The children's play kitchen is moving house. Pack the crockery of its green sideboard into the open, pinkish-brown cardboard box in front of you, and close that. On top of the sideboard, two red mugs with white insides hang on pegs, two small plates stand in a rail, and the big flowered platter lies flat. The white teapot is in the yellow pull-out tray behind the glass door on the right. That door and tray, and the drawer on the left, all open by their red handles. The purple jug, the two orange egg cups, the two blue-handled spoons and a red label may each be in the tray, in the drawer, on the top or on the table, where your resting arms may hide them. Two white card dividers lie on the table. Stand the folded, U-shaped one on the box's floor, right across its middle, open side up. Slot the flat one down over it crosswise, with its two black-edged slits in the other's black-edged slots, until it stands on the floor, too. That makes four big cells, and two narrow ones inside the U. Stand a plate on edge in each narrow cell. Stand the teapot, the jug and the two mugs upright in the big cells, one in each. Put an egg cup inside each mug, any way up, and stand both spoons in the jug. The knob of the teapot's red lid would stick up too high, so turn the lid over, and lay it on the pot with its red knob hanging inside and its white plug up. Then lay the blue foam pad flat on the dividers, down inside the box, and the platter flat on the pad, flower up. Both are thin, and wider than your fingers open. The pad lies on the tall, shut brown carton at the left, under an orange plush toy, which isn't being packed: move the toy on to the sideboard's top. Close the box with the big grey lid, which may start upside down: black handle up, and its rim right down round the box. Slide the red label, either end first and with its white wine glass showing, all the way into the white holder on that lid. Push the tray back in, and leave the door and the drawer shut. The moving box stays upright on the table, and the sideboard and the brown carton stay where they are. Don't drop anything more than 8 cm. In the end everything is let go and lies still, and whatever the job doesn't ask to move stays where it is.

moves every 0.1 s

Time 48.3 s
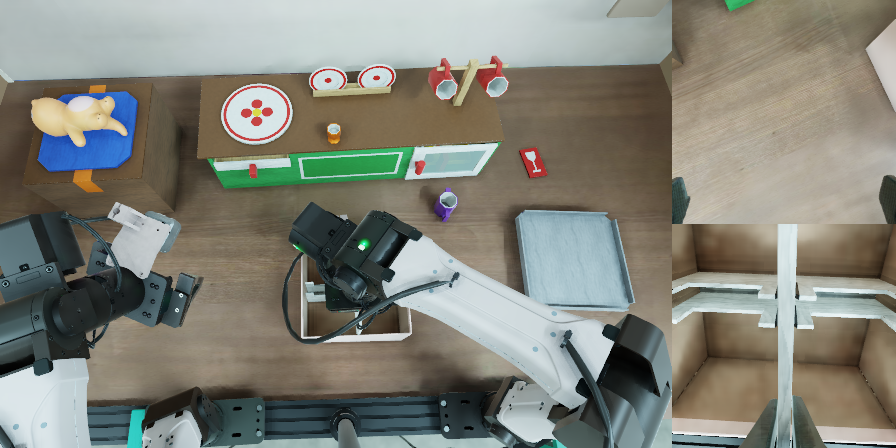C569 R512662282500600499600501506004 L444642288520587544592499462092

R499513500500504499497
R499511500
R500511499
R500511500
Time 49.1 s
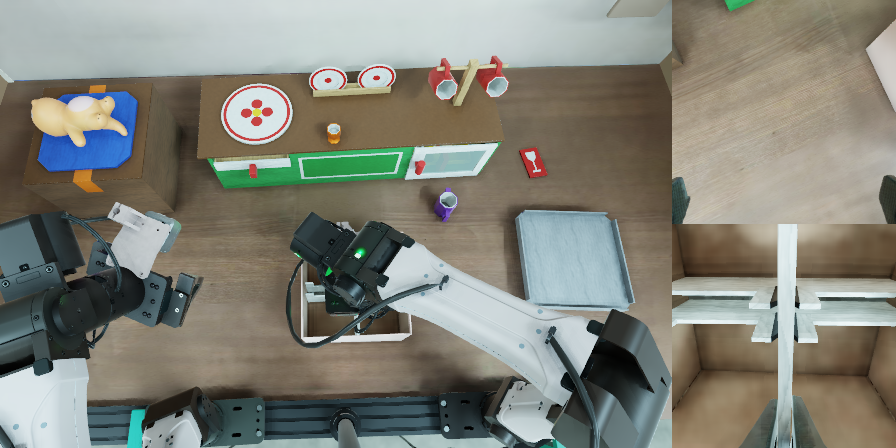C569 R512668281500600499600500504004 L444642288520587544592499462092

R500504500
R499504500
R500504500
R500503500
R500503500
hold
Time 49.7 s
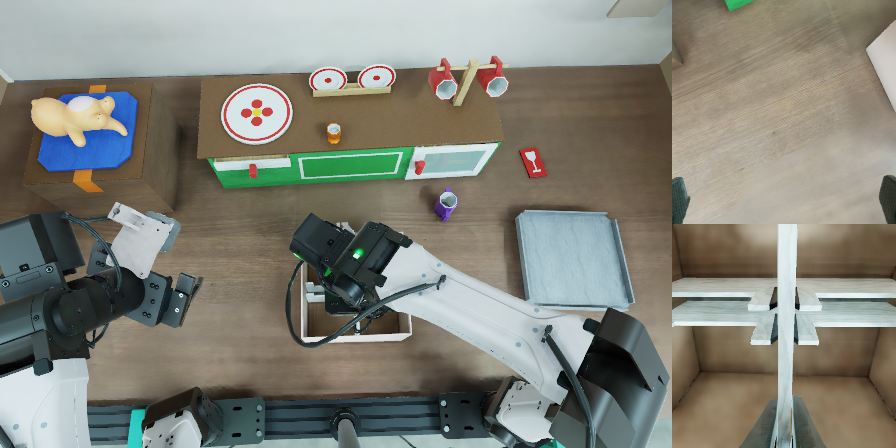C569 R512669281500600499600500503004 L444642288520587544592499462092

hold
hold
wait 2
R500503499499499500497
R500506498
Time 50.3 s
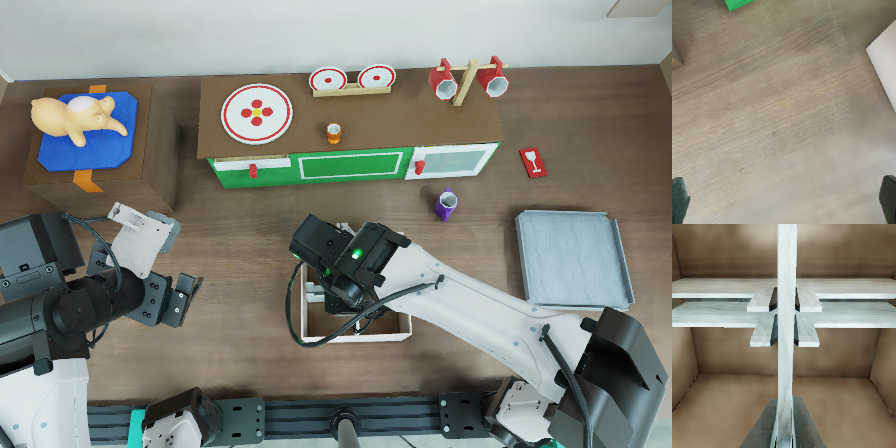C569 R512670281500600499600500503004 L444642288520587544592499462092

R500510498
R500511498
R500514498
R500515499
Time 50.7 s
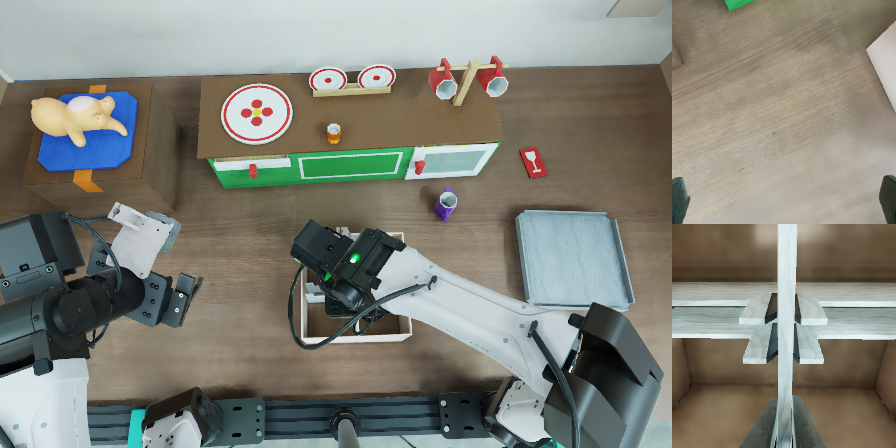C569 R512674281500600499600500503004 L444642288520587544592499462092

R500514499
R500512499
R500509499
R500508499
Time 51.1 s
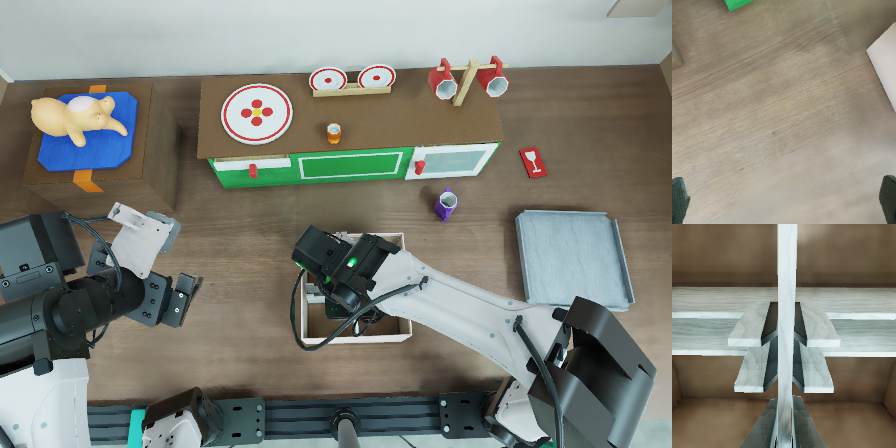C569 R512679281501600499600499503004 L444642288520587544592499462092

R500507500
R499508500
R499508500
R500505500
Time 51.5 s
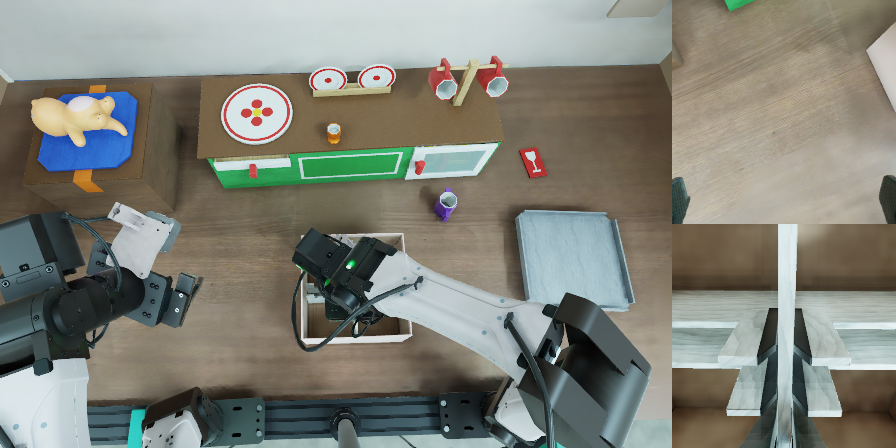C569 R512681281501600499600499503004 L444642288520587544592499462092

hold
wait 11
R500502500499500500521
R500502500499500500521
R500500500499500500514
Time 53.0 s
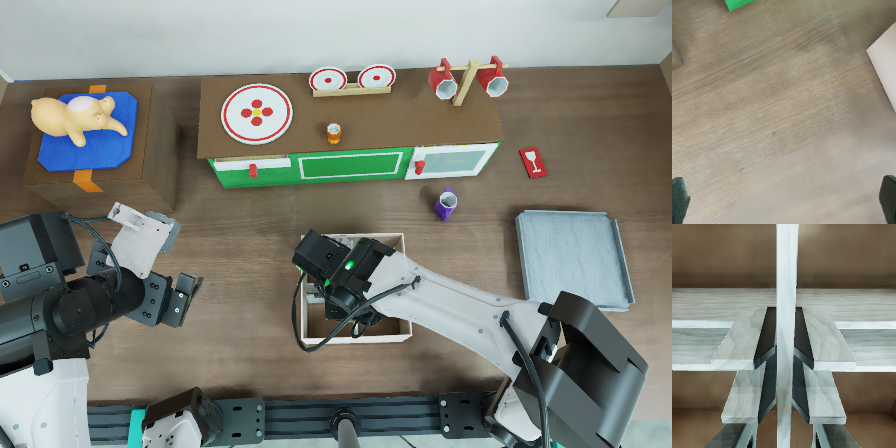C569 R512682280501600497600499503023 L444642288520587544592499462092

R499498501
R499498502
R499498502
R499487502503499504500
R498477503506499507500
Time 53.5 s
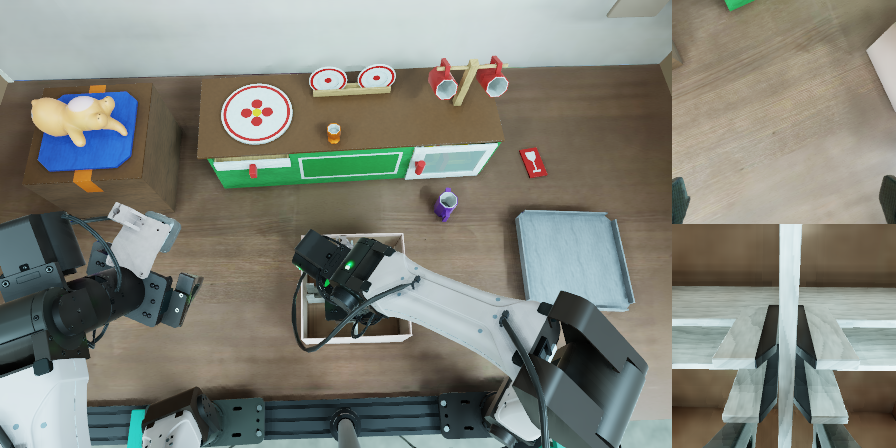C569 R512682280500600497600500504023 L444642288520587544592499462092

R497464503506500508500
R496455503505500507500
R497455506505503504500
R495455511506507504500
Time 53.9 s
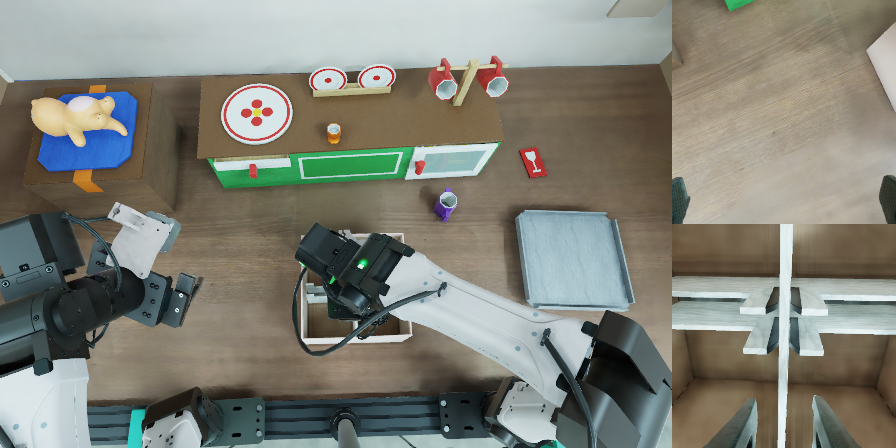C569 R512672280498600499600502503023 L444642288520587544592499462092

R504454519508514502508
R512453528510520501508
R520459537511522500509
R525467541512521500505
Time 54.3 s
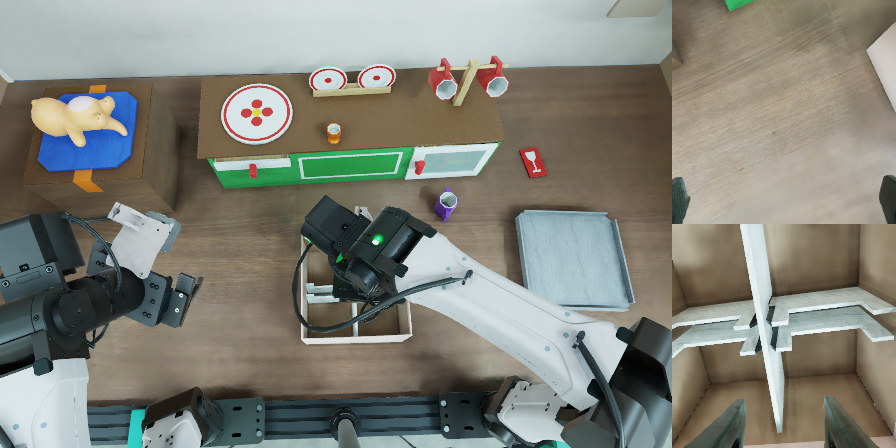C569 R516662287500600503599501487035 L444642288520587544592499462092

R528473539511519499500
R530478538510517498505
R530480539510516498505
R531482540510515498500
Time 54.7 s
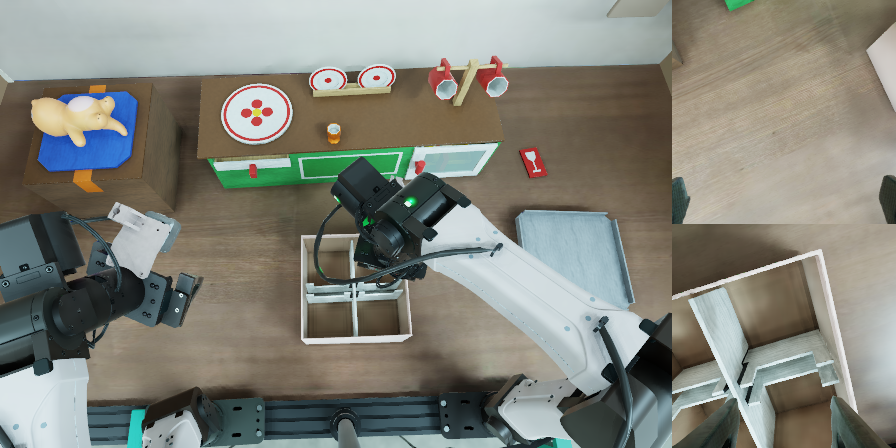C569 R525659296503600508596499472040 L444642288520587544592499462092

R522485529508510498500
R523490528507510498505
R525493531506510497505
R532495537507512496500
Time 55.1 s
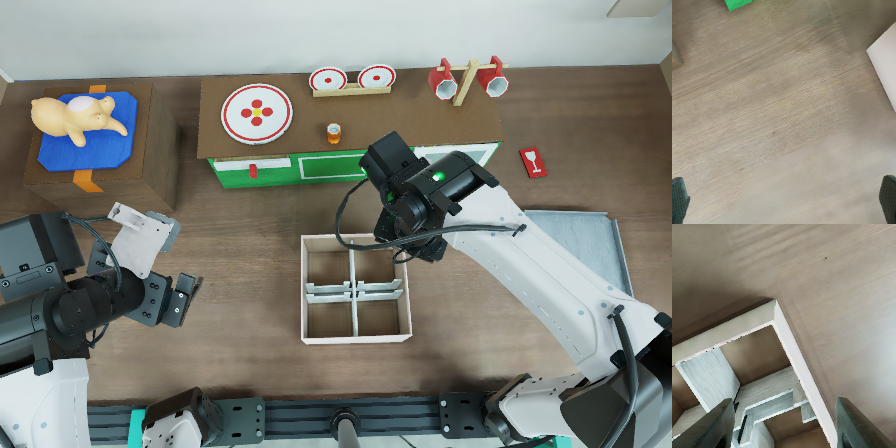C569 R534657306506599512591499458045 L444642288520587544592499462092

R522495529506508497500
R522497529506508497505
R524498533507510497505
R531501539507513496500
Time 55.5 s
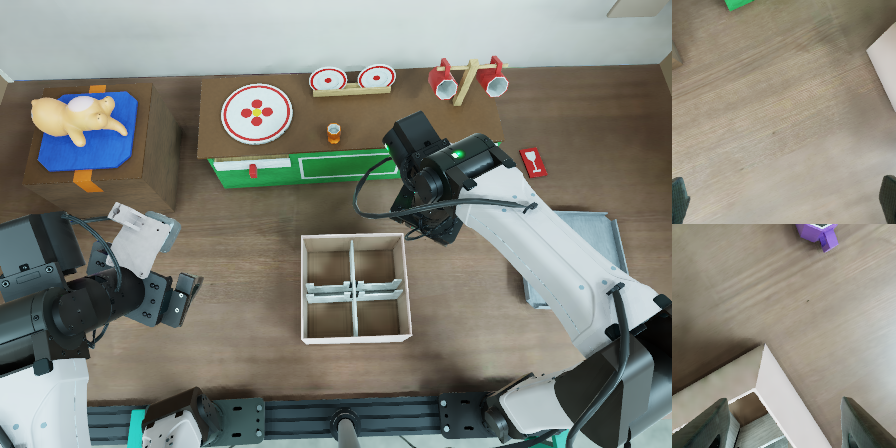C569 R542659314509599514586499448049 L444642288520587544592499462092

R524499529506509496500
R523500528506510495505
R525502531507512495505
R529505535507515495500
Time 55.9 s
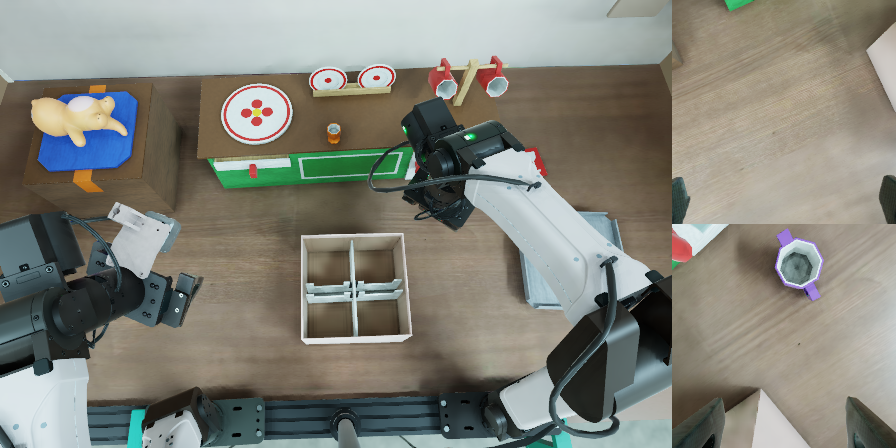C569 R549662322514598516580499440054 L444642288520587544592499462092

R528509530507518495500
R522508525507517495500
R518506520507516495500
R516504515506514495500
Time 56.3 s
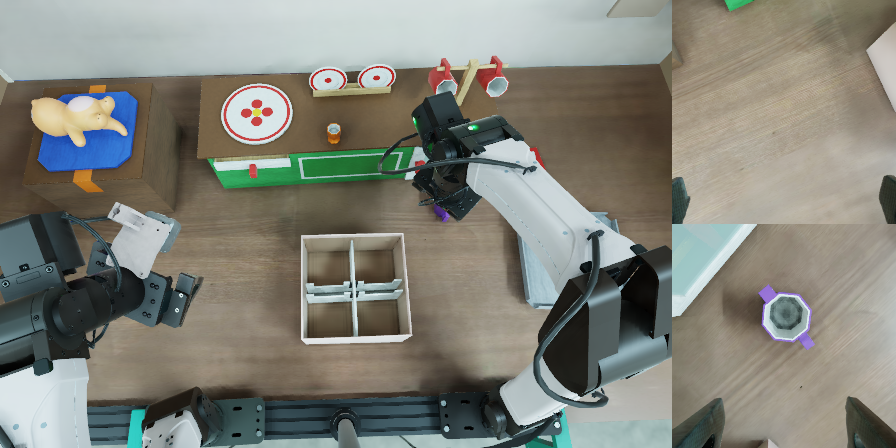C569 R554667328519597517570499429054 L444642288520587544592499462092

R514504512505510496500
R512505509504507497500
R511507506502505497500
R511509502500504497500
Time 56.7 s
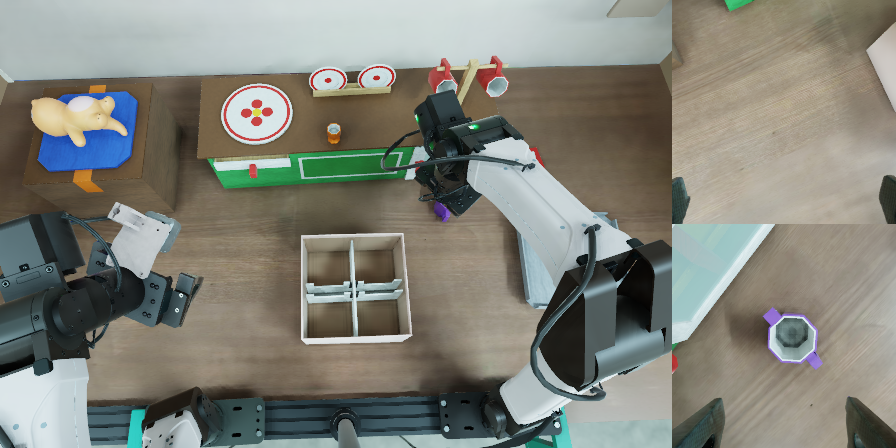C569 R556668331520596520567502426054 L444642288520587544592499462092

R511510502500503497500
R511510502500503497500
R510509501500503497500
R509507500500502497500
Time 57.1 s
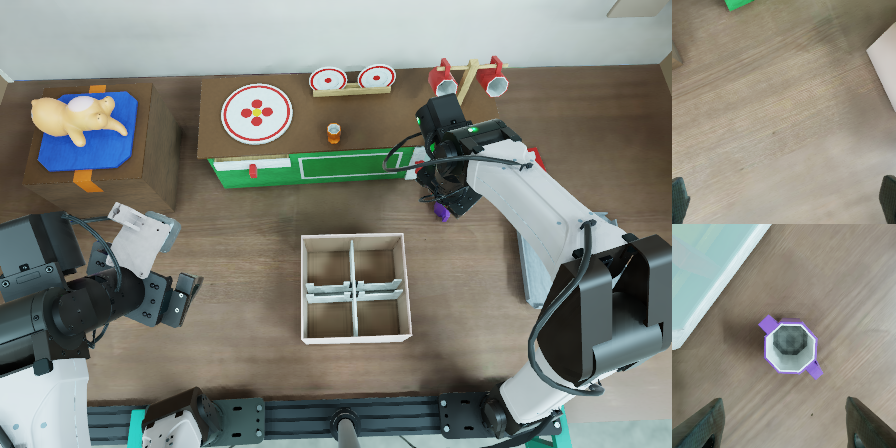C569 R557671331520596520566502425054 L444642288520587544592499462092

R508504500500502497500
R508502501500502497500
R508502501500502497500
R507502501500502497500
R507501501500502497500
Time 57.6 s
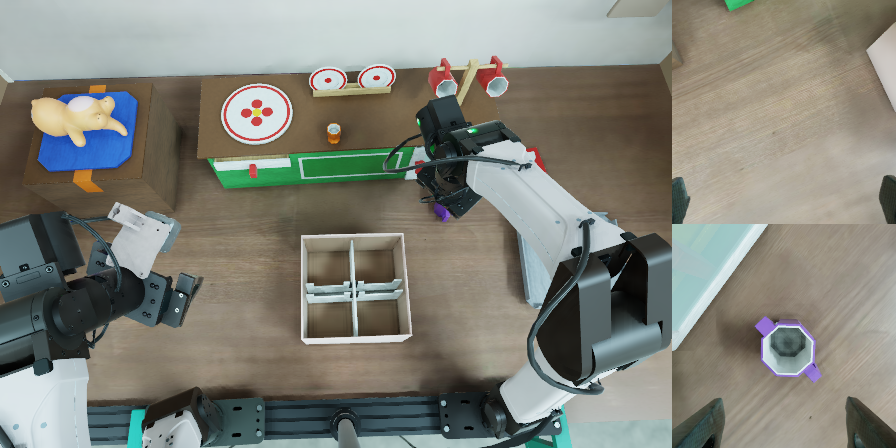C569 R557671331521596519566501425054 L444642288520587544592499462092

R506501501500502497500
R505500501
R503499500
R501499500
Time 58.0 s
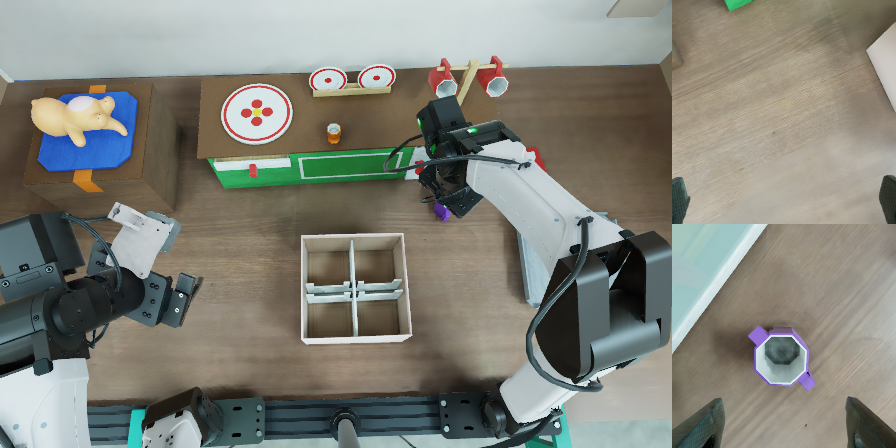C569 R559672332523595519565499424054 L444642288520587544592499462092

hold
hold
hold
R500509502
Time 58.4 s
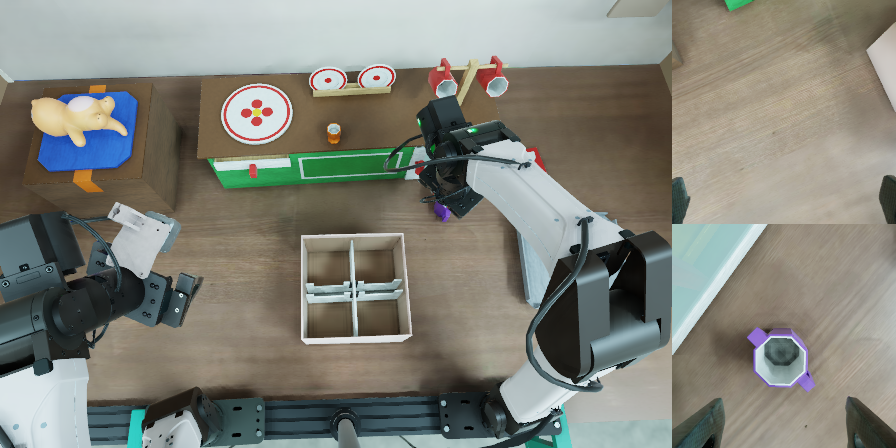C569 R559672332523595519565500424054 L444642288520587544592499462092

R501519504501500501500
R502519502
R504520498
R502518500
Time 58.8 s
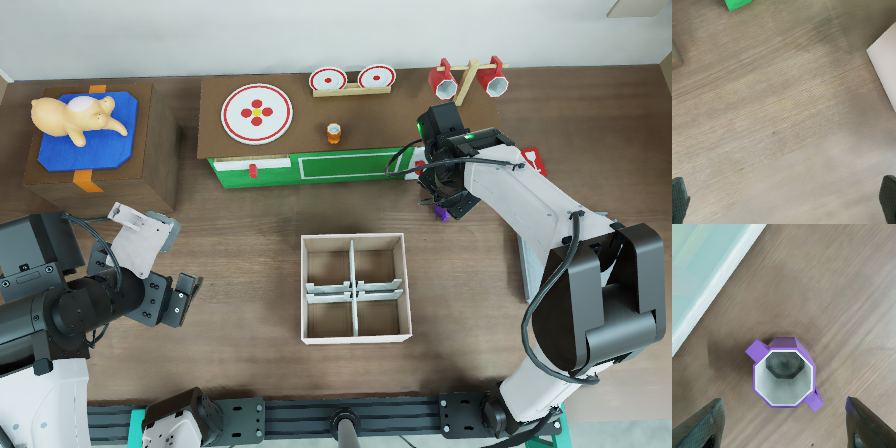C569 R560677333523595521564501423054 L444642288520587544592499462092

R502518501
R502515499
R502513500
R501511501
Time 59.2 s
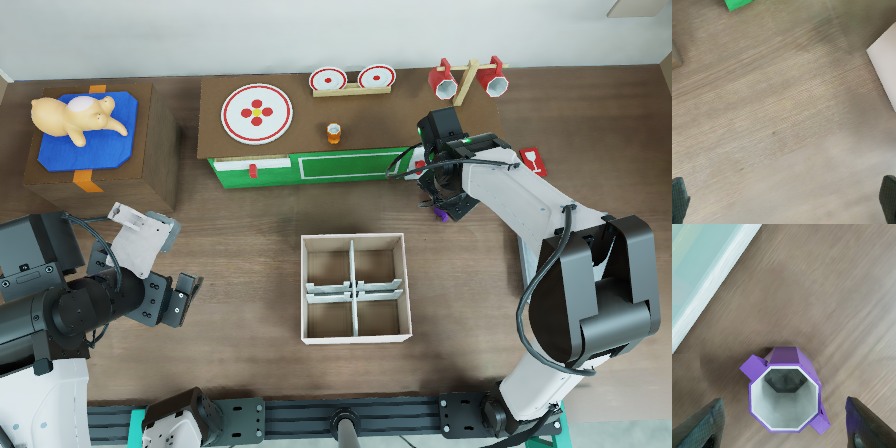C569 R560681334523595521563501423054 L444642288520587544592499462092

R501512500
R501512499
R501512500
R501511500
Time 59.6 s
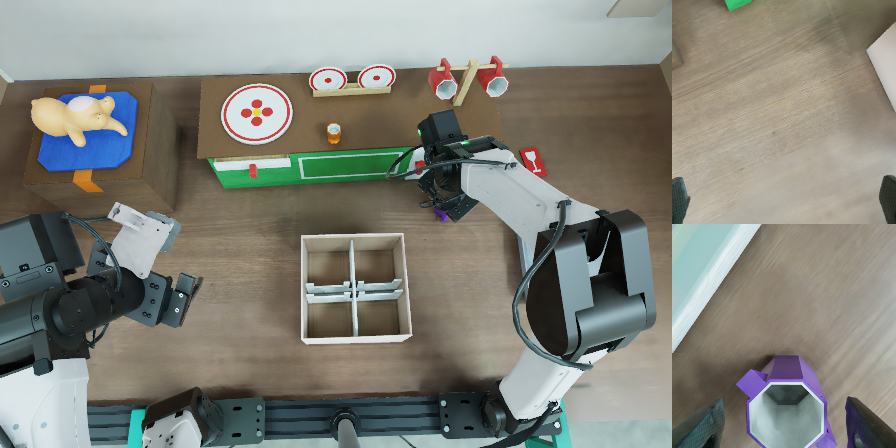C569 R561684335524595521563501422054 L444642288520587544592499462092

R501508499
R500506498
R499504498
R499504498
R499504498499498501495
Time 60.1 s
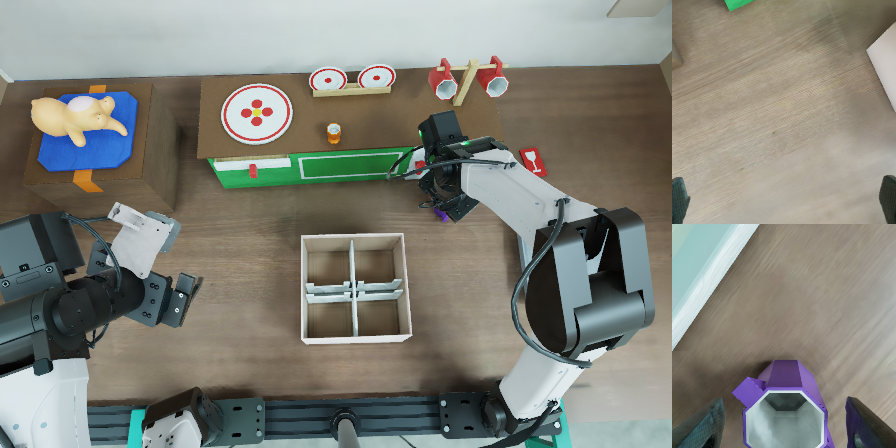C569 R561684335524595520563501423053 L444642288520587544592499462092

R499504498499498501495
R498503498499499501490
R498502499499499501490
R498501499499499501490
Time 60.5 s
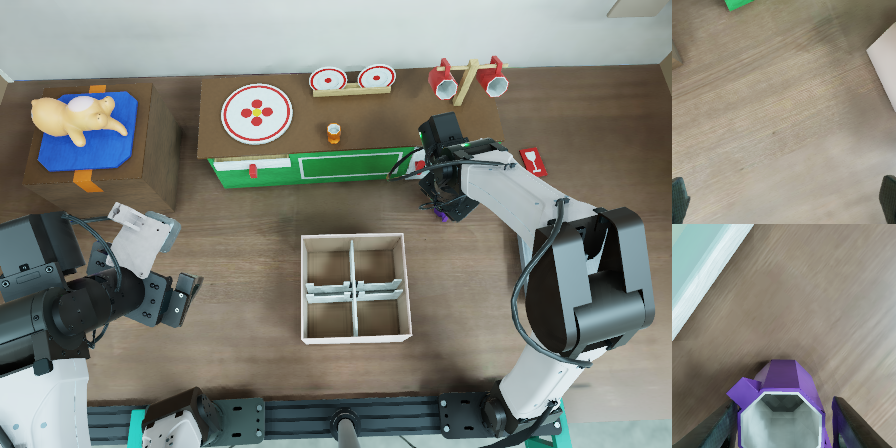C569 R561685334523595520564500423040 L444642288520587544592499462092

R498501500499500501490
R499500500500500500490
R499500500500500500490
R499500500500500500495
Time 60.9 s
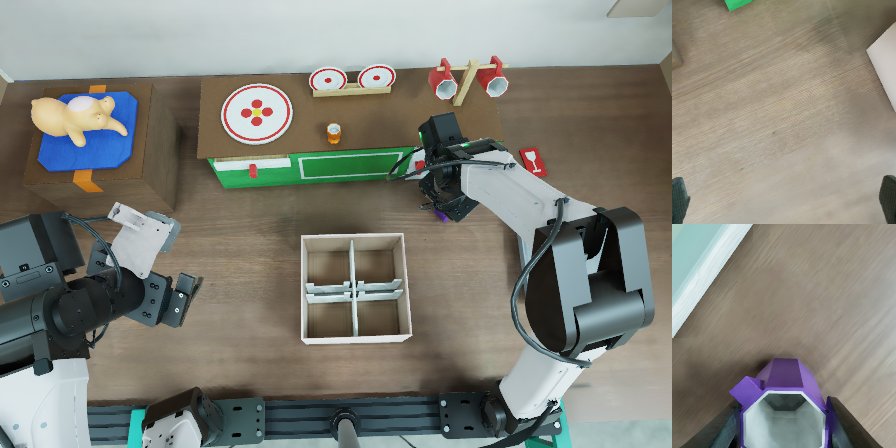C569 R561685334523595520564500423036 L444642288520587544592499462092

R499500500500500500495
R499500500500500500495
R499500500500500500505
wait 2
R499489501503500501500
R500478502506500502500
R499465503506500502500
R499452503507500502500
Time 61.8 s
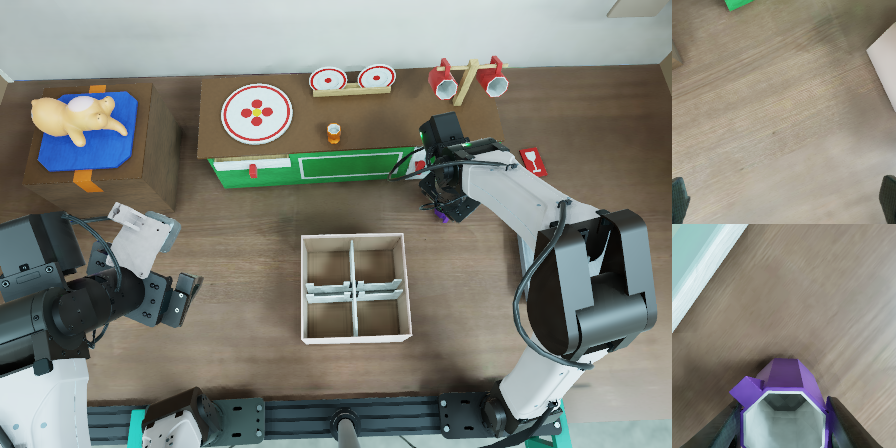C569 R561684333523596518564499424036 L444642288520587544592499462092

R494442505507494502500
R487437509509487502500
R479438500507480503500
R471442491505476502500
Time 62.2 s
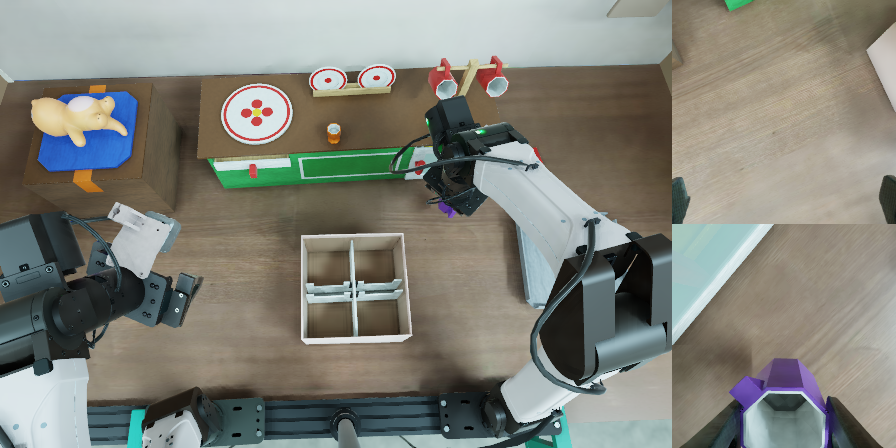C569 R559671331520596520572499431036 L444642288520587544592499462092

R461444481504473503500
R455444476505473503500
R457450476505476503500
R461455479506480504500
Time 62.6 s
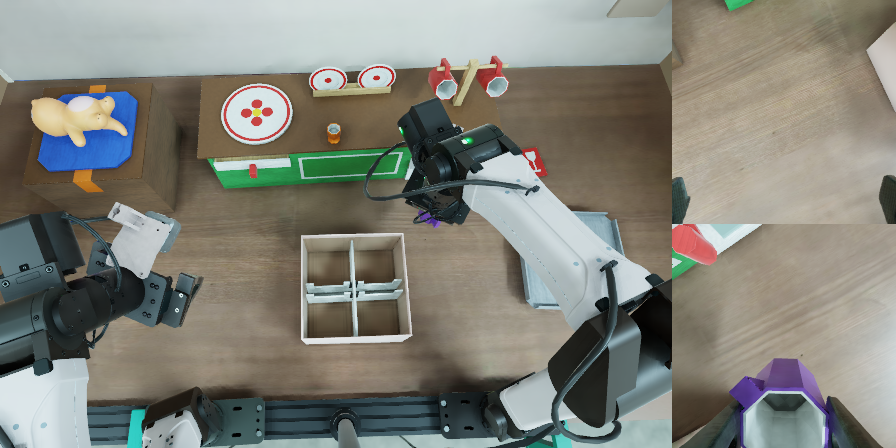C569 R545660322513597521588498453036 L444642288520587544592499462092

R466460480505482504500
R477468487505488503500
R476469486505488504500
R473469482505486504500
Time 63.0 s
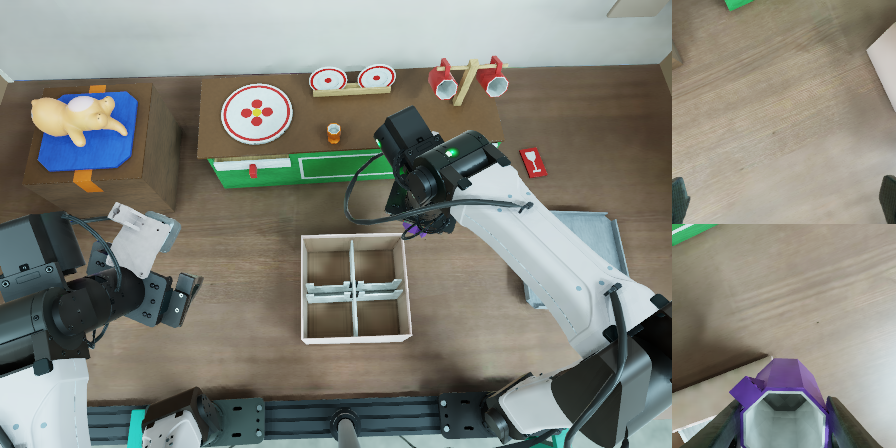C569 R537656315510597520594497466036 L444642288520587544592499462092

R469468478505484504500
R466469477504481505500
R468473478504480505500
R476477484504484505500
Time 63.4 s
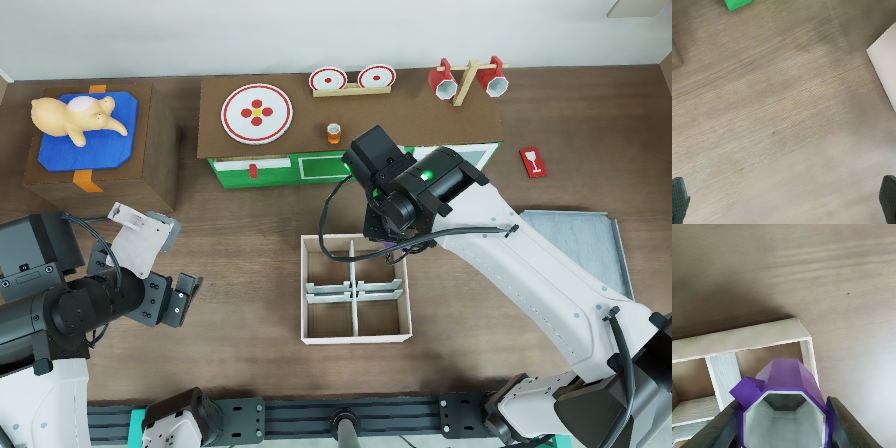C569 R527653307505598520599498485036 L444642288520587544592499462092

R482485487503482505500
R486491489502481505500
R490492490502483504500
R494498492502489503500
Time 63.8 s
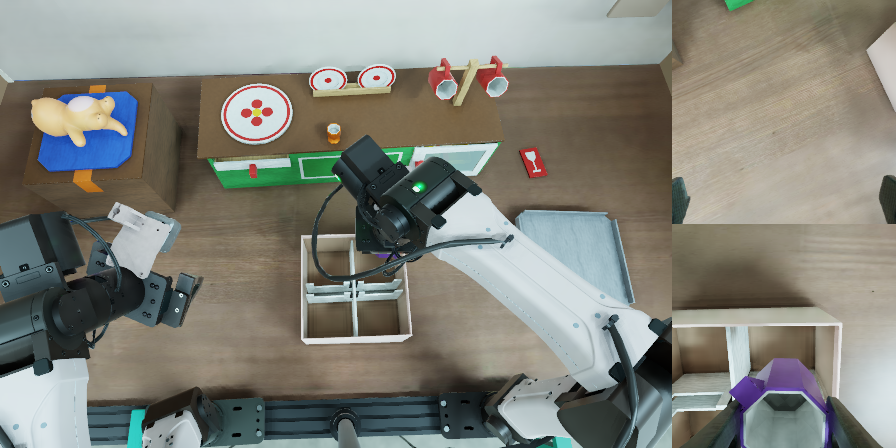C569 R523653304501598519600499500036 L444642288520587544592499462092

R496500496502493502500
R498501496502496502500
R498500497502497502500
R498501497502498502500
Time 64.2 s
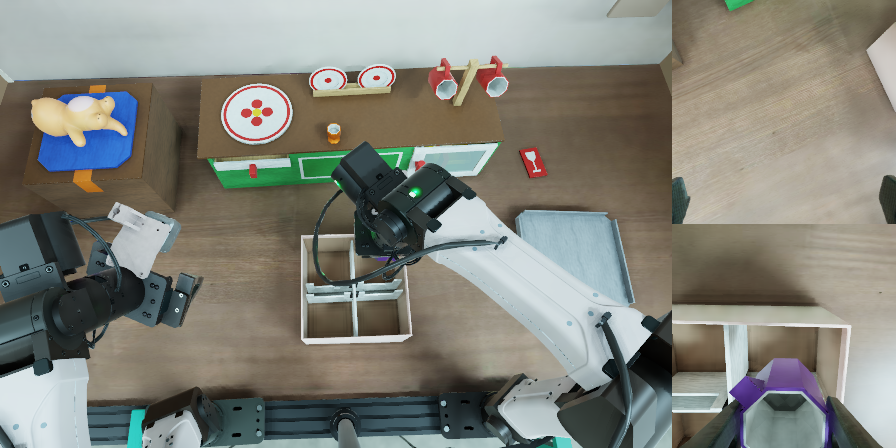C569 R523656304501598518600499503036 L444642288520587544592499462092

R498500498502498502500
R498501498502498502500
R498501498
R498499497
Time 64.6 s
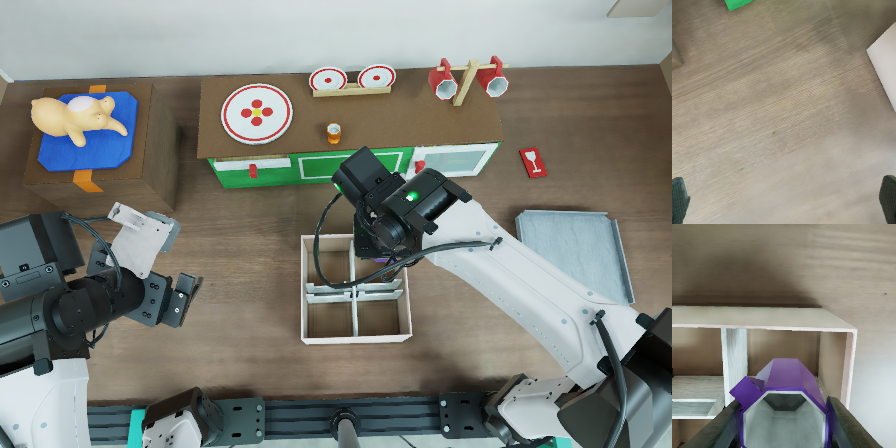C569 R523659304500598519600499503036 L444642288520587544592499462092

R498496497
R498494498
R497494498502498502500
R497494498502498502500
R498493498
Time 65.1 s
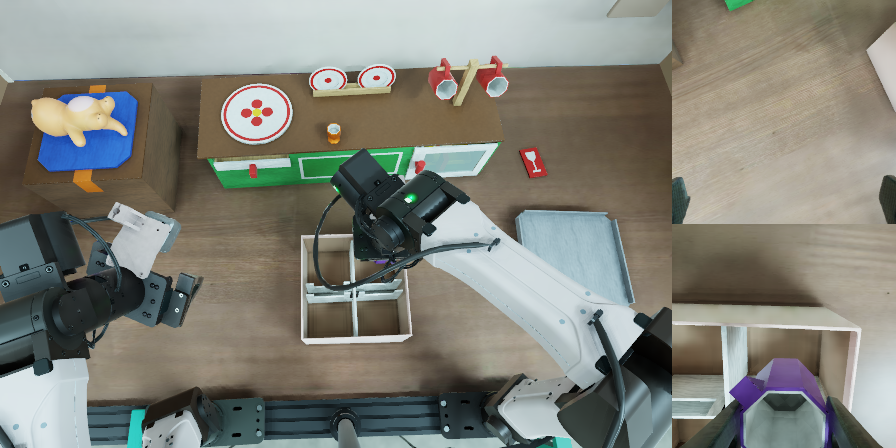C569 R522659304500598518600499504036 L444642288520587544592499462092

R499493499
R500494500
R500497500
hold
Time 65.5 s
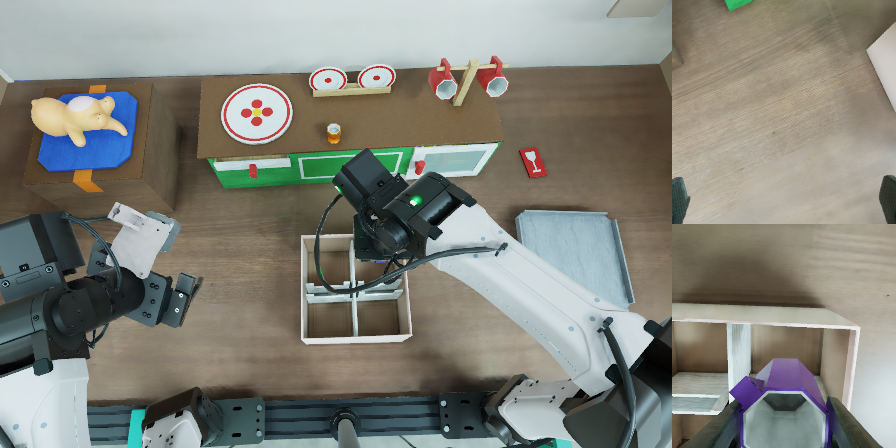C569 R522658304499598520600500504036 L444642288520587544592499462092

hold
hold
R499508499500501499500
R499517499500503499500
R501525497500503499500
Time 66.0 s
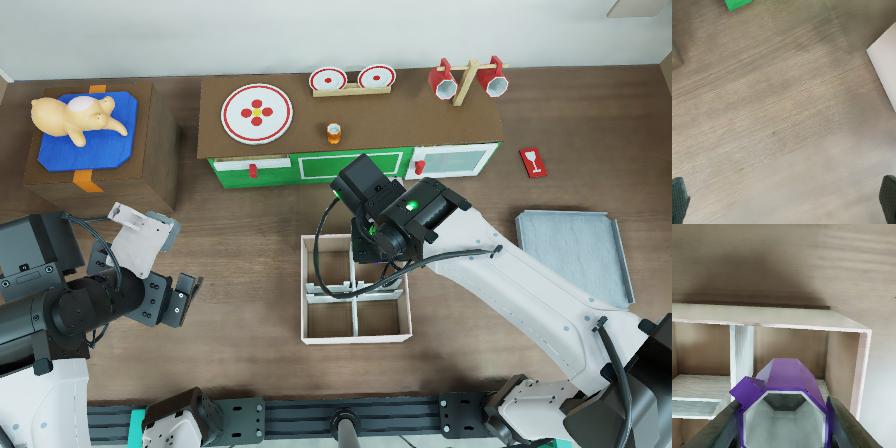C569 R521661303498598521600501505036 L444642288520587544592499462092

R504530497500504498500
R504532498499503498500
R504532499500503498500
R504522500499503498500
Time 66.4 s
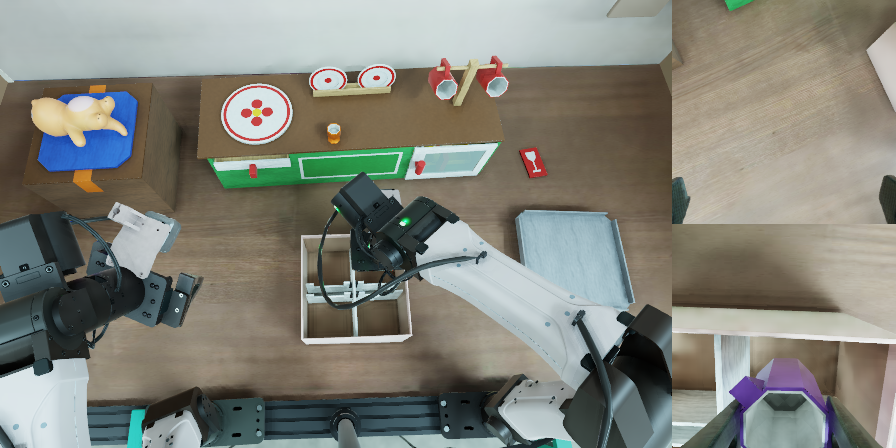C569 R521670303497598522600502504036 L444642288520587544592499462092

R505523499498503497500
R503524501499503497500
R504527500498502496500
R505523499497502496500
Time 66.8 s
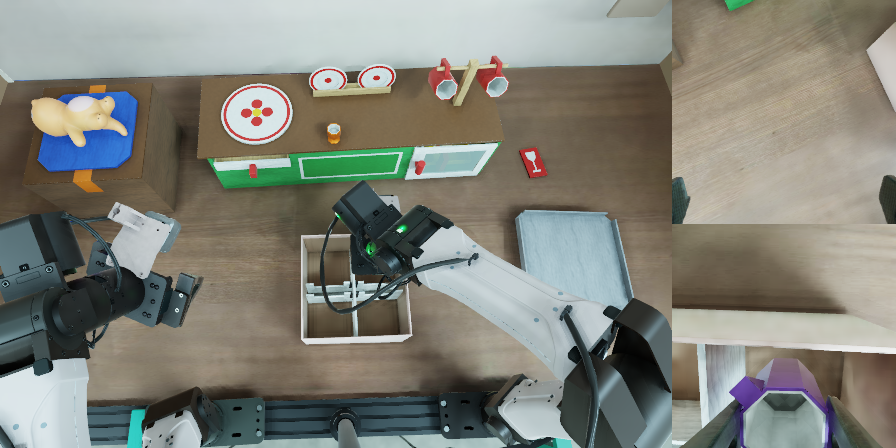C569 R521674303496597522600503504036 L444642288520587544592499462092

R504520500498502496500
R503519501498502497500
R504520501498502496500
R504520500498502496500
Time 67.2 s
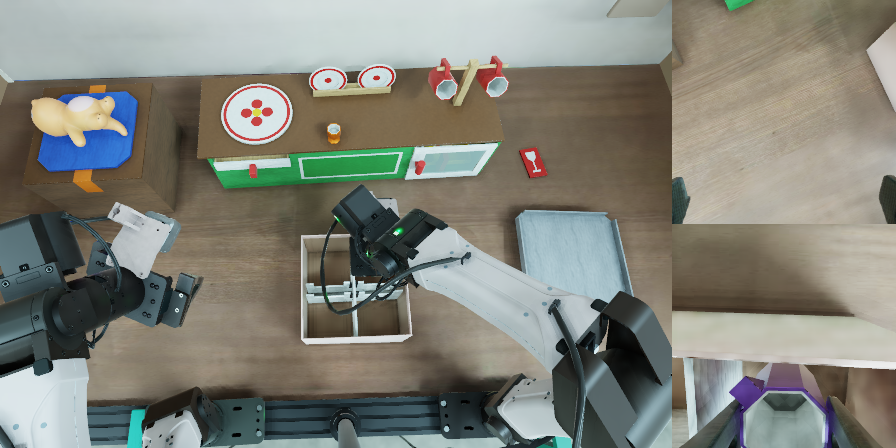C569 R521678303496597522600503504036 L444642288520587544592499462092

R504519500498502496500
R504518500498502496500
R504518500498502496500
R505515500498502496500
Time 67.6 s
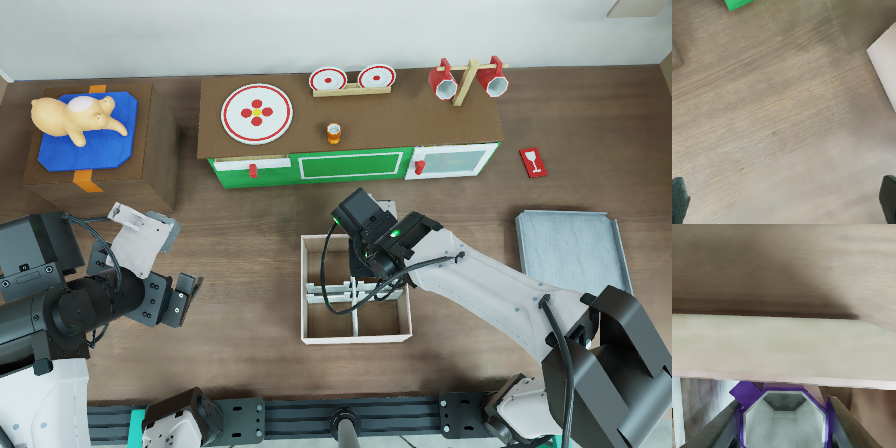C569 R521680303496597522600503504036 L444642288520587544592499462092

R505513500498502496500
R505511500498502496500
R504511500498502496500
R504510500498502496500
R504510500498502497500
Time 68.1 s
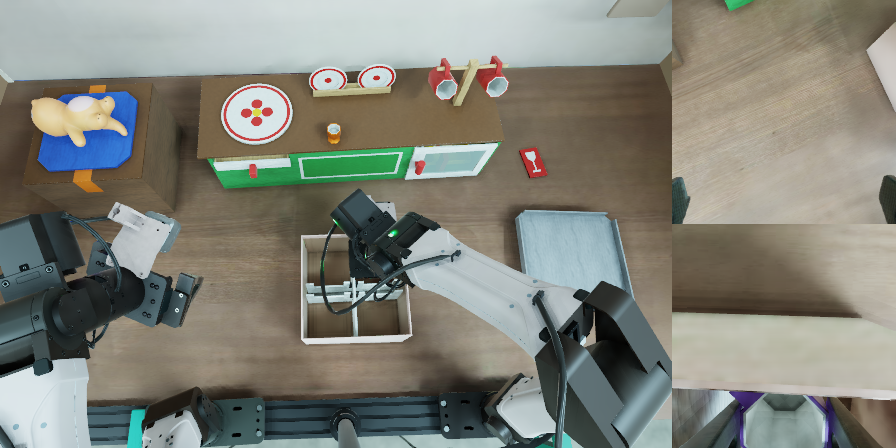C569 R521682303498598521600502504036 L444642288520587544592499462092

R504507501499502497500
R503503502
R502501502
hold
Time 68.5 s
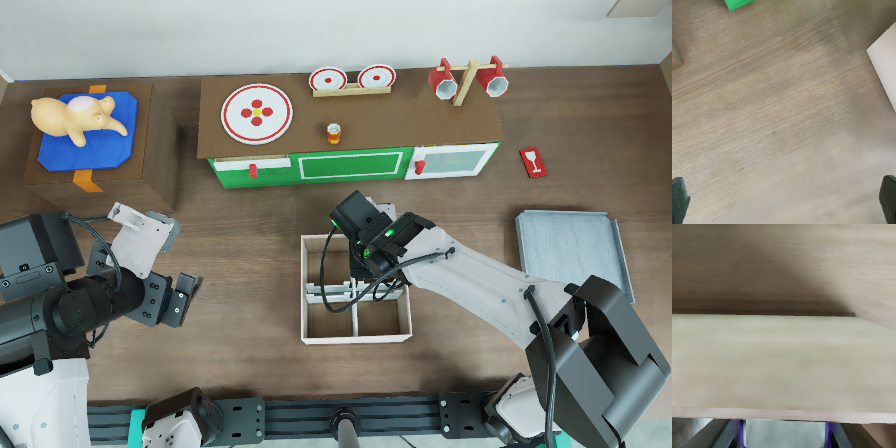C569 R522683303500598520600499502036 L444642288520587544592499462092

hold
hold
hold
R499499501500500501514
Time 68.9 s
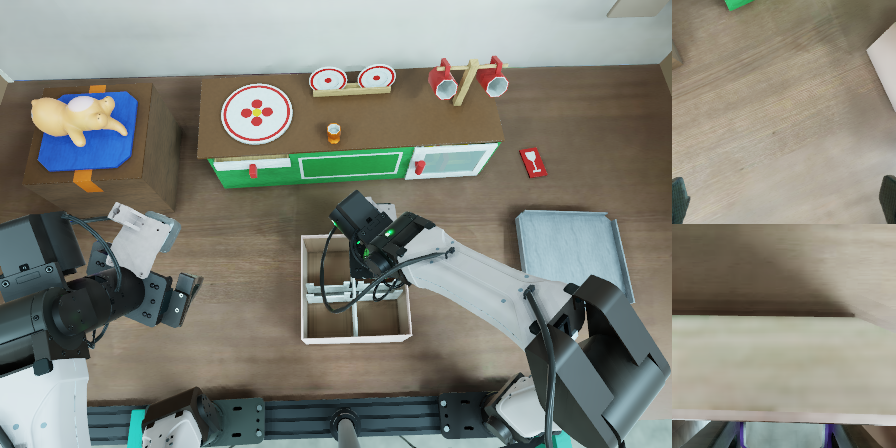C569 R522683303500598520600499502038 L444642288520587544592499462092

R499499501500500501507
hold
hold
hold
